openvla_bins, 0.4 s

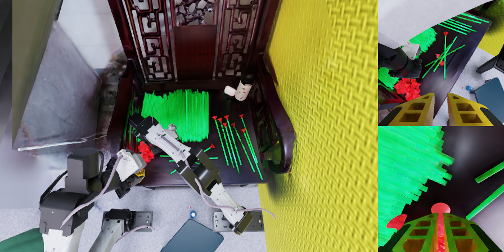R -141 94 908, 2 37 93, 51 80 -33, 4. L -155 137 620, 59 -11 80, 58 75 -33, 13. Camera 906, -2 -36 -93

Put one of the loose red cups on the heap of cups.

128 128 128 127 129 128 50 128 128 128 128 128 128 34
